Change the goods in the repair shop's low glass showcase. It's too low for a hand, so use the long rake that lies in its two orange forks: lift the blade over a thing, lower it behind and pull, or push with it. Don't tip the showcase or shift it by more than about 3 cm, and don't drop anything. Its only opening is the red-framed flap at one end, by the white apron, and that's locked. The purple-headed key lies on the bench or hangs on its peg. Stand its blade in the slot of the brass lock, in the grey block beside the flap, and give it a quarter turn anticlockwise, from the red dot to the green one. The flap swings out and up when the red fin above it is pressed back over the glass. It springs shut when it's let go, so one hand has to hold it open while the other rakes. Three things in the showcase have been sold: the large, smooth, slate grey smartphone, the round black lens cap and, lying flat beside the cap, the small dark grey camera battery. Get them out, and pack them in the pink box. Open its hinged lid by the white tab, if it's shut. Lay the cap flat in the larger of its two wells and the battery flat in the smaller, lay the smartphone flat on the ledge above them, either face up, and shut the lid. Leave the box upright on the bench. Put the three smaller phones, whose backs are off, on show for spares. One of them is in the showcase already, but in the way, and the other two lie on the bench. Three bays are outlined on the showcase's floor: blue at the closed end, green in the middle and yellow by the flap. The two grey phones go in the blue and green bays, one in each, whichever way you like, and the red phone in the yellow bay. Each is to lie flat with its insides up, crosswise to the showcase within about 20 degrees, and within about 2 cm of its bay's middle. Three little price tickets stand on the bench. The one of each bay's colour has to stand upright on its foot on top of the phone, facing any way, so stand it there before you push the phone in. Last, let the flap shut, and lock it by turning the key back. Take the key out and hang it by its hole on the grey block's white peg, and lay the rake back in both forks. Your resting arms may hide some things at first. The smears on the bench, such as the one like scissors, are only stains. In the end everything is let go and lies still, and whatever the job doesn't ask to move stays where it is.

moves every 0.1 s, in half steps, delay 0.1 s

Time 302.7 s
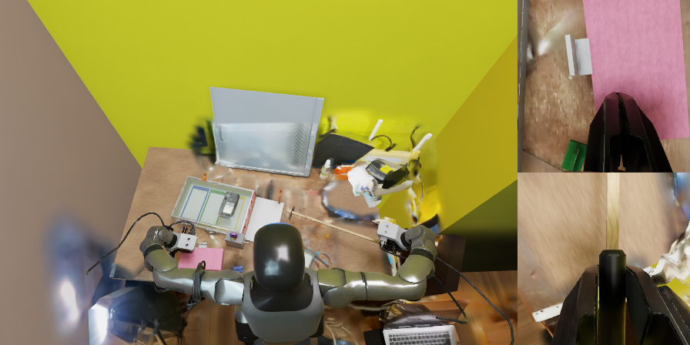C560 R597761334470595513541500591018e588701294 L429777332544589490483498402000e428717304

hold
hold
hold
L500472497
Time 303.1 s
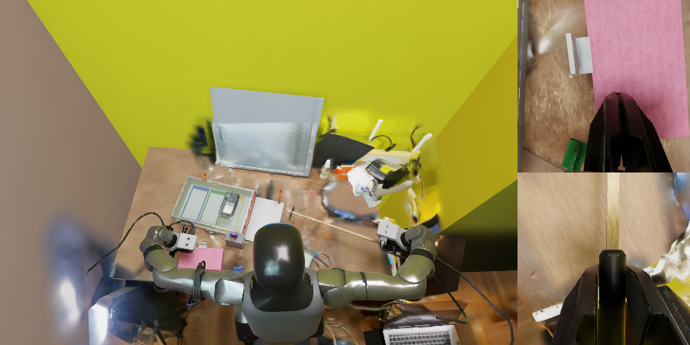C560 R597761334470595513541500591018e588701294 L429777332544589490483498401000e428716303

L502442499
L513448510502490496500
L527474522503480490500
L529492528503472490500
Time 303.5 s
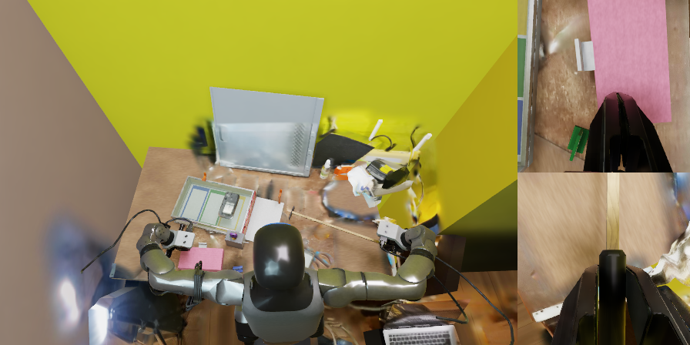C560 R597761334470595513541500591018e588701294 L429770333544590492486498401000e428711301

L520496520502480493500
L517496520504480495500
L520494523504476495500
L522494526502472493500
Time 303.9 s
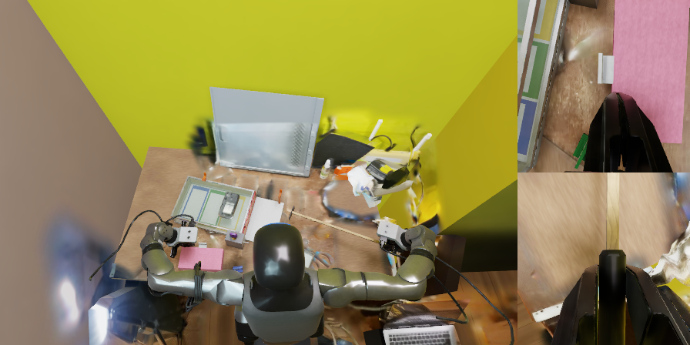C560 R597761334470595513541500591018e588701294 L433769336548588499499500400000e428709300

L518496517501480494500
L517496520504480495500
L520492523505476494500
L525492526504472492500
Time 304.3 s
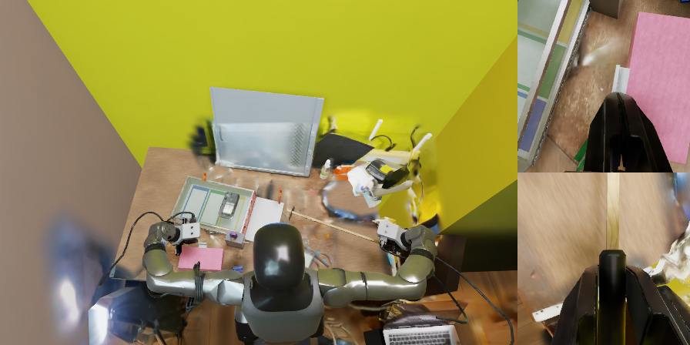C560 R597761334470595513541500591018e588701294 L436768340549587507512502401000e427707299

L519496518502480493500
L517496520504480495500
L519494526504476495500
L523492528502472493500
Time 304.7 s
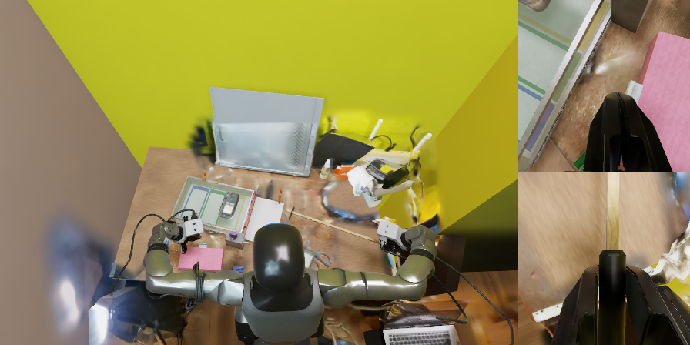C560 R597761334470595513541500591018e588701294 L438768343550585514523503403000e428706298

L518492521504480495500
L517492520504480495500
L521492524505476494500
L524490529504472492500
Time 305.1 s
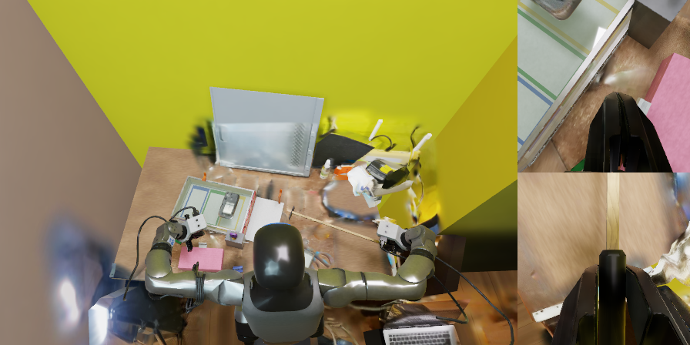C560 R597761334470595513541500591018e588701294 L442768346550584524538503408000e428705298

L517492522504482495500
L517492522504480495500
L519492526505476494500
L526490528504472492500
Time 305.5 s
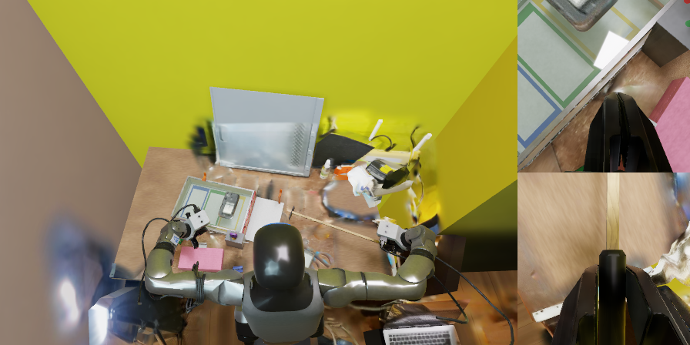C560 R597761334470595513541500591018e588701294 L445767350548582532551504414000e428704298

L519490518504482495500
L520492520504482495515
L521492524505478494515
L527490530505474494511
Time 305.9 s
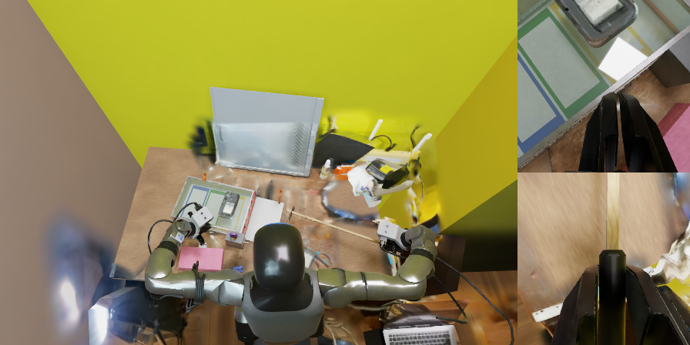C560 R597761334470595513541500591018e588701294 L448766353545580540562504422008e428704298

L527490530504472492517
L529490528504472492516
L528490527504472492509
L528490527504474492516
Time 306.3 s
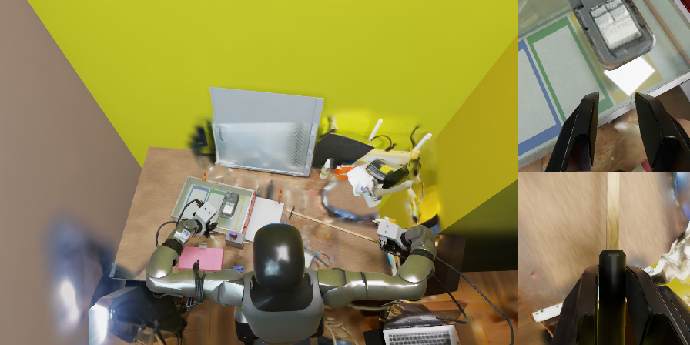C560 R597761334470595513541500591018e588701294 L452765358540577549575503434029e428705299

L526490525504476492515
L525490524505478494509
L521490522504482495500
L520490520504484495516
